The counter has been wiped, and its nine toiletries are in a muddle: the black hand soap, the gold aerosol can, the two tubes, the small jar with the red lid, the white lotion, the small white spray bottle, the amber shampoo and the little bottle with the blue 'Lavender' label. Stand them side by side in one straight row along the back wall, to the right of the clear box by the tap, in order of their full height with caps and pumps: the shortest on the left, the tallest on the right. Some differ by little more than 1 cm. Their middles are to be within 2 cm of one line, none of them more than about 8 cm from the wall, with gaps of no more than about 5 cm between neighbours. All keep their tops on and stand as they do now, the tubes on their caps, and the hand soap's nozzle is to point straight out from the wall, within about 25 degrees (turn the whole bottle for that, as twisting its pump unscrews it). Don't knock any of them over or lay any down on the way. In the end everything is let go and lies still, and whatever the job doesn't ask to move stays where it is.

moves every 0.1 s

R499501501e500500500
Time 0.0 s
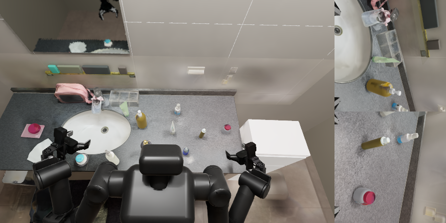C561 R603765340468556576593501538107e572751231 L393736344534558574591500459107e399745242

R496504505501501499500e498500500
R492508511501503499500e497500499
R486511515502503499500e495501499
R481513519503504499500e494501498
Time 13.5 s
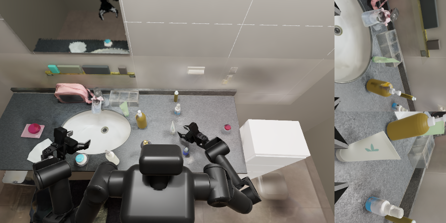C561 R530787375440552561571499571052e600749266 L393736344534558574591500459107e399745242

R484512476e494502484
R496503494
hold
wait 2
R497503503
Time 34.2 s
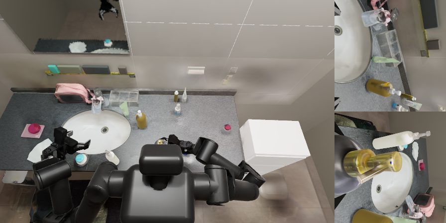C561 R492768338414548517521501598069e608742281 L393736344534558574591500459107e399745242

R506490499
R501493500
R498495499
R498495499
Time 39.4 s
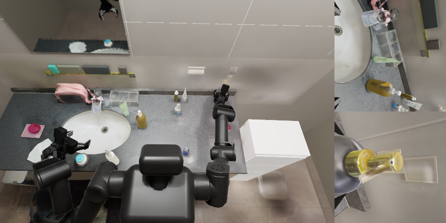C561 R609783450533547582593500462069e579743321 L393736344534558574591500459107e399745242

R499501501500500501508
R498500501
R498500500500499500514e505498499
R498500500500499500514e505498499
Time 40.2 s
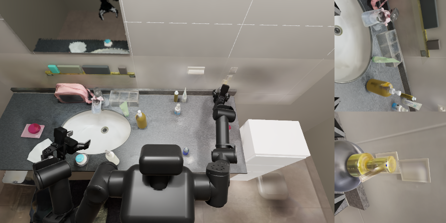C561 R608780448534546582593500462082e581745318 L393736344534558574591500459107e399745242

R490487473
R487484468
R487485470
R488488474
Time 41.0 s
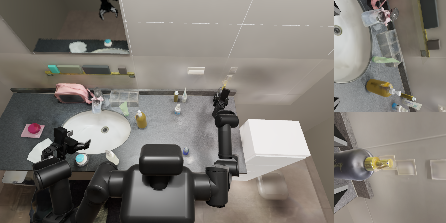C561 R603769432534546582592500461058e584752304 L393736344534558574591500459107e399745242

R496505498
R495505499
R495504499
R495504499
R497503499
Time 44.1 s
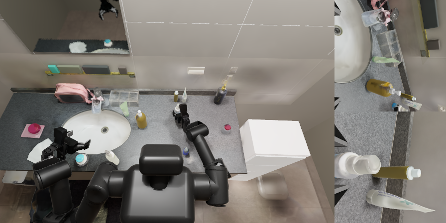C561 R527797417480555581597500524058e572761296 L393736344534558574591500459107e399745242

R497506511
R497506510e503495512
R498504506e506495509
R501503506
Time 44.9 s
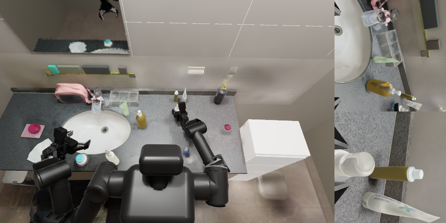C561 R526800423480555581597500524048e572758302 L393736344534558574591500459107e399745242

R500501502501500500476e507496504
R500501501500500500485e508496504
R502501501500499499487
R501497499500500500487
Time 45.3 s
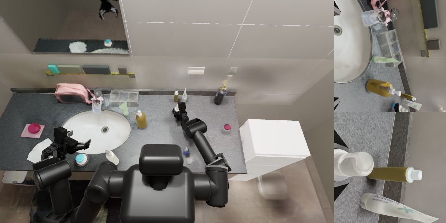C561 R526800423480554582597500524042e573758302 L393736344534558574591500459107e399745242

R502494497500500500487
R501487494
R503483492
R502486493
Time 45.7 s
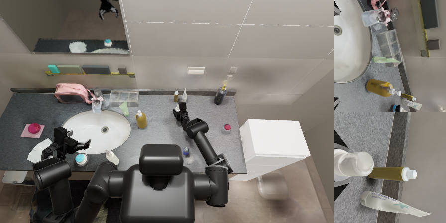C561 R526796420480554581597500524042e575758301 L393736344534558574591500459107e399745242

R502490494
R501495497e507497500
R501497500e506497502
R500498501
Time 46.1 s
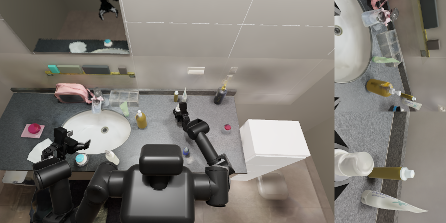C561 R527794419480554581597500524042e577757300 L393736344534558574591500459107e399745242

hold
hold
R500498501
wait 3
R497501504e497499504
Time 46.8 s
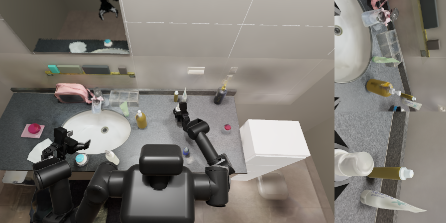C561 R526794419480554582597500524042e577757301 L393736344534558574591500459107e399745242

R490502512499501501490e490498513
R481503522499502502490e482495524
R472501530500503502490e475491532
R468500533500503500490e471487536
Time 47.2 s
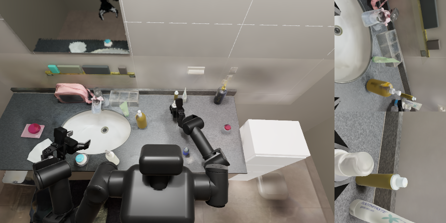C561 R518795429482554582598502521042e570754310 L393736344534558574591500459107e399745242

R467496533500502499490e469484537
R471493530500502499490e472482533
R478492524501502499490e477483526
R487494515e485489516
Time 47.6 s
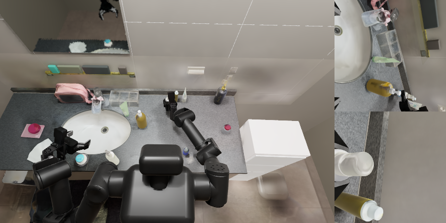C561 R509793439484554583598501518042e560749321 L393736344534558574591500459107e399745242

R494498506e493495507
R498500501
hold
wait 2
R499503504
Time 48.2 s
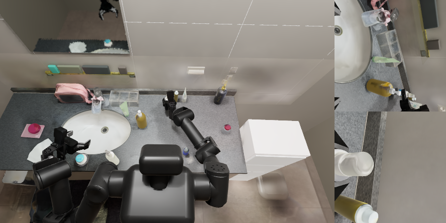C561 R507793441485554583598501518042e559747323 L393736344534558574591500459107e399745242

R498505508
R498506509
R498506509
R499506509e496488512
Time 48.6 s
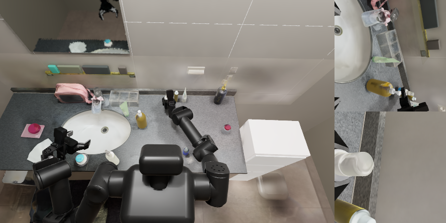C561 R506795444484554583598502518042e555745326 L393736344534558574591500459107e399745242

R499506510e496487513
R501506511
R498507509
R498507508
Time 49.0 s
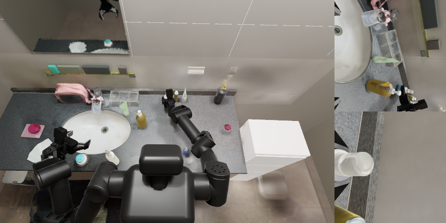C561 R506798448485554583598501518042e552741330 L393736344534558574591500459107e399745242

R499508507
R500506504
R500504502e497493506
R500502501500500499509e501494505
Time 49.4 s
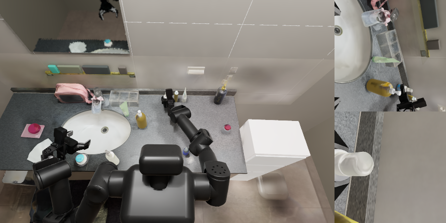C561 R505800449484554583598502517042e549739332 L393736344534558574591500459107e399745242

R502502500
R502502500500500499515
R502502500499500500515
R502498495499500500510
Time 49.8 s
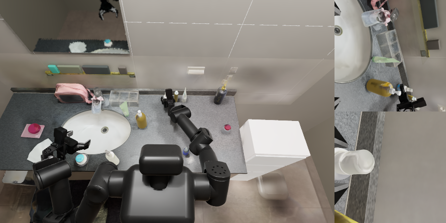C561 R506800449485554583598500518055e550738332 L393736344534558574591500459107e399745242

R502495491
R503490482
R504486474
R506479464e548510484
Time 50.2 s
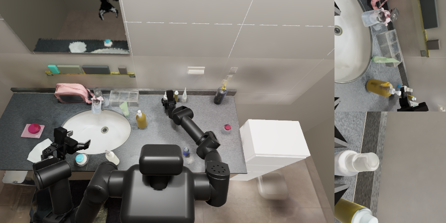C561 R508794441486555583599501516056e562743327 L393736344534558574591500459107e399745242

R506475457e550507482
R506473455
R505473454
R506475461
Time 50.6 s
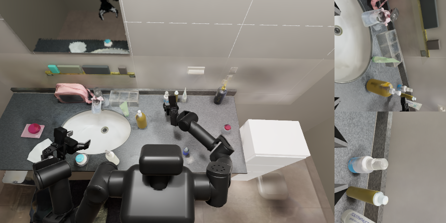C561 R511783424486555583599500517056e579745319 L393736344534558574591500459107e399745242

R505479466
R503486476500500500529
R502491485500500500529
R501496493500499500519
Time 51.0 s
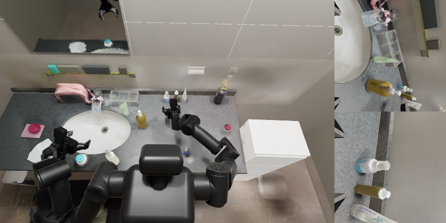C561 R512777415486554583599500517082e584745315 L393736344534558574591500459107e399745242

R501500498
hold
hold
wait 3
R471501483501491500500e495504499
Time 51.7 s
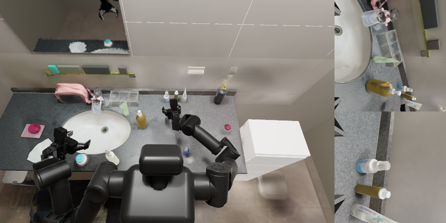C561 R512777415485554583598500518084e585745315 L393736344534558574591500459107e399745242

R409499443505472502500e485510497
R367494403506458504500e476515495
R415497430503473503500e484510496
R453495454502484502500e490506498
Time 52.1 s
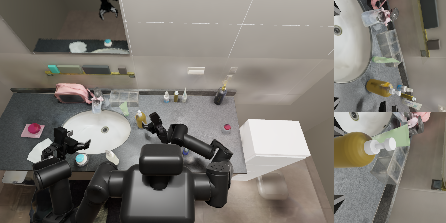C561 R474776389451548573583501556084e578750313 L393736344534558574591500459107e399745242

R478496478502492501500e495503499
R488498487500496501500
hold
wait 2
R497503504
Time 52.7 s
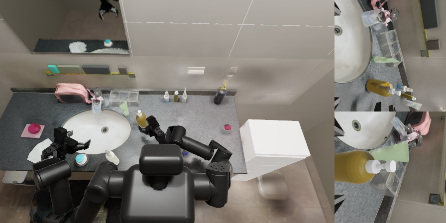C561 R469775384445547569579500562084e577750313 L393736344534558574591500459107e399745242

R494506508
R494508510
R494507509
R494508509
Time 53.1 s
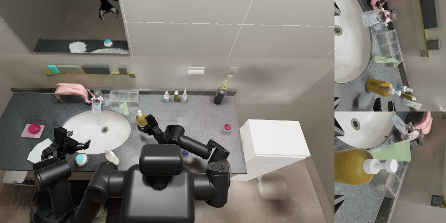C561 R466778387445547569578500562084e574751314 L393736344534558574591500459107e399745242

R493508510
R494508510
R493507510
R493507510
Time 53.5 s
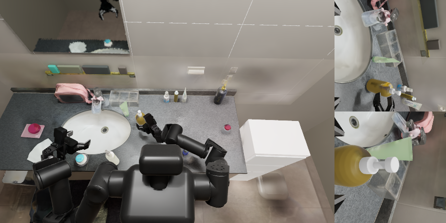C561 R464781391445547569578500562084e571751316 L393736344534558574591500459107e399745242

R493507509
R493507509
R493508510
R493507510
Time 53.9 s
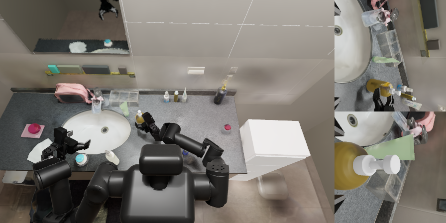C561 R461785394445547569578500562084e567751317 L393736344534558574591500459107e399745242

R493507510
R494506508e493495508
R495506507e494494508
R497504506500500499493
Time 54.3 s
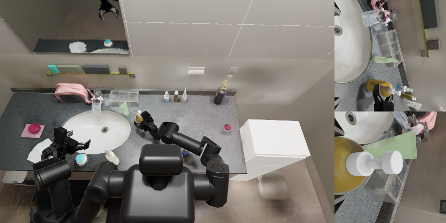C561 R458787397445547569579500562084e564749320 L393736344534558574591500459107e399745242

R497502504500500500493
R499501502500500500473
R499501501500500500477
R499500501500500500485
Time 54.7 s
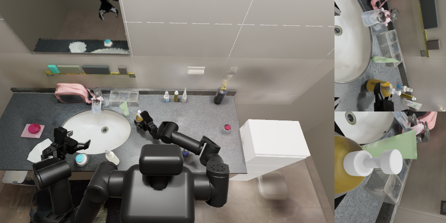C561 R458787398445547569578500562070e563749320 L393736344534558574591500459107e399745242

R500500501500500500486
R501496499500501500486
R502491498500501500486e506494506
R505483493e513492506
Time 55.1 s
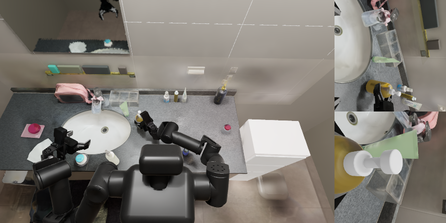C561 R459787397446548569579501561070e564749321 L393736344534558574591500459107e399745242

R508475492
R509471488
R510470488
R507475491
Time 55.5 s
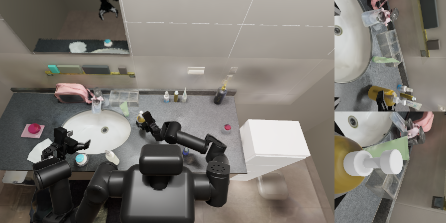C561 R463778391446548569579500561070e571746321 L393736344534558574591500459107e399745242

R505482495
R502489499
R500493501
R499495502
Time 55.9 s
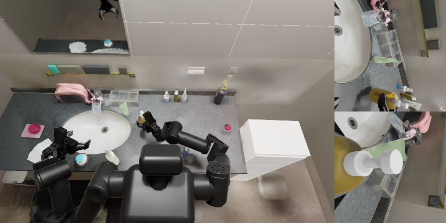C561 R464775390446548569579500561070e573746321 L393736344534558574591500459107e399745242

R499495502
R499495502
R499495502
R499496501
R499497501
R500498501
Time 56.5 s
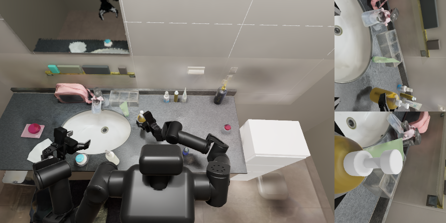C561 R464775390446547570579500561070e573746321 L393736344534558574591500459107e399745242

hold
hold
hold
R520505517499504500490e508498498
R576516558497517499490e527495493
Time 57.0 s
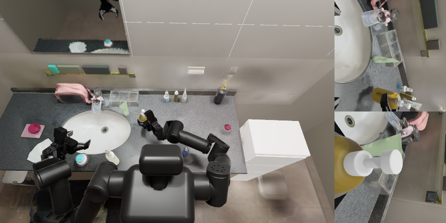C561 R466774392446547570580501561070e574746321 L393736344534558574591500459107e399745242

R653526599496533498490e548489485
R615518569497525498490e534492488
R643510562499528498490e537488485
R691499561500534501490e548481478
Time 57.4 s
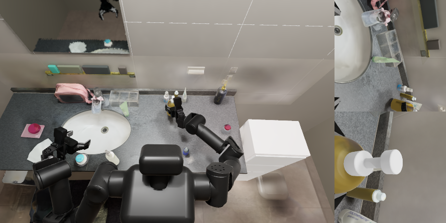C561 R528781426481550585598503520070e590741315 L393736344534558574591500459107e399745242

R658498547501528497490e538483483
R621487522503520499490e526486486
R592490511502515501490e520489488
R574491508502513497490e515491492
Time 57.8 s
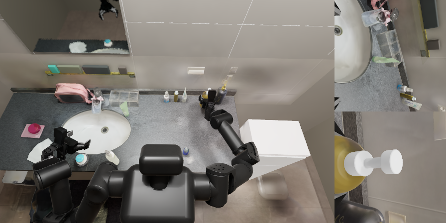C561 R579775436509547588599500490070e603735309 L393736344534558574591500459107e399745242

R512499500
R497504498
R500503499
R500502499
R501502499
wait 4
R501504505
